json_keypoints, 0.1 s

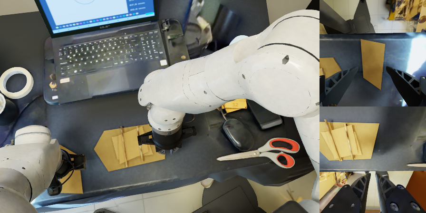R 285 -16 99, -25 11 -96, -37 -93 -1, 15. L 414 243 35, 0 1 -100, 39 92 1, 73. Camera 157 90 965, 28 -17 -94, -53 -85 0
{"right": {"points": [315.3, -29.4, 214.7, 291.6, 0.2, 99.6, 278.6, -31.9, 99.2]}, "left": {"points": [414.2, 241.9, 154.6, 432.3, 285.4, 34.9, 396.1, 200.2, 34.2]}}

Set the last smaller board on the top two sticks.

{"right": {"points": [259.9, -68.5, 218.4, 241.6, -41.3, 101.7, 228.3, -74.2, 101.5]}, "left": {"points": [414.6, 241.8, 154.7, 432.6, 285.1, 35.1, 396.6, 200.7, 34.3]}}
